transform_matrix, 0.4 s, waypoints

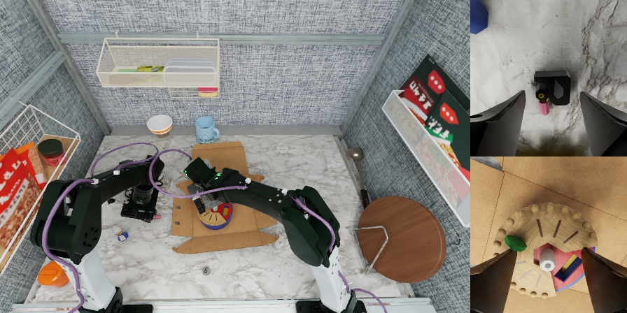R 337 44 77, 49 17 -86, 46 -88 8, 76. L 324 283 29, 0 38 -93, 100 1 1, 64. Camera -76 -17 806, 65 -2 -76, -2 -100 1
right matrix: 0.744 0.460 0.486 0.337 0.435 -0.884 0.171 0.044 0.508 0.085 -0.857 0.077; gripper: 0.076
left matrix: -0.010 1.000 0.004 0.324 0.925 0.008 0.380 0.283 0.380 0.007 -0.925 0.029; gripper: 0.064

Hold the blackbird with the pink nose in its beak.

right matrix: 0.741 0.464 0.486 0.336 0.427 -0.884 0.192 0.046 0.518 0.065 -0.853 0.081
left matrix: -0.006 1.000 -0.005 0.322 0.926 0.007 0.378 0.284 0.378 -0.003 -0.926 0.020
